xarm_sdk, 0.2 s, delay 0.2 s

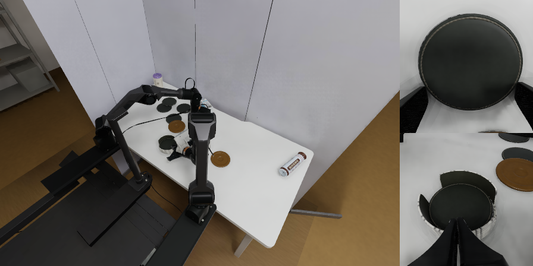R 184 11 48, 13 86 -49, 99 -15 0, 0. L 426 40 13, 0 0 -100, -87 -49 0, 97. Camera -265 -489 890, 54 39 -74, 59 -81 0
right.set_servo_cartesian([183.8, 10.8, 48.3, -179.8, -60.9, 81.5])
right.set_gripper_position(0)
left.set_servo_cartesian([425.5, 40.5, 12.7, 179.8, 0.0, -60.9])
left.set_gripper_position(826)

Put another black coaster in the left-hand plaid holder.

right.set_servo_cartesian([183.8, 10.8, 48.3, -179.8, -60.9, 81.6])
left.set_servo_cartesian([416.8, 47.6, 33.6, 180.2, 0.1, -64.8])
left.set_gripper_position(679)
